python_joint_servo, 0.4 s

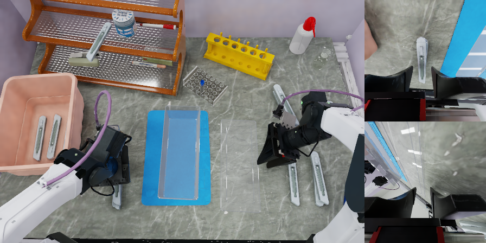R joints -4 110 64 -50 -38 -6, 270 -220 29, -4 63 -78, -4 -78 -62, 40. L joints -27 77 41 -39 -11 -31, 210 212 41, 33 3 -94, 10 -100 0, 54. Camera 14 -5 845, 42 3 -91, 2 -100 -3
right.servo_j([-0.075, 1.923, 1.109, -0.879, -0.663, -0.099])
right.gripper.move(0.040)
left.servo_j([-0.473, 1.335, 0.721, -0.674, -0.188, -0.533])
left.gripper.move(0.054)

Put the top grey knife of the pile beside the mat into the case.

right.servo_j([-0.075, 1.443, 0.939, -0.857, -0.249, -0.019])
right.gripper.move(0.054)
left.servo_j([-0.473, 1.337, 0.721, -0.672, -0.188, -0.531])
